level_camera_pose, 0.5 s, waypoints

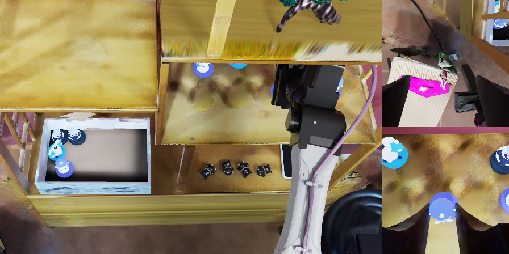R 269 816 505, -2 57 82, 100 -2 3, 32. L -410 858 376, 2 89 45, 100 -3 1, 87. Camera 1166, 8 90 44, 100 -9 0
R567704376498557582600498503032 L398715344502589545600497501087

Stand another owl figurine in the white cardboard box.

R536701335467523592594500534014 L398714344502589545600497501087
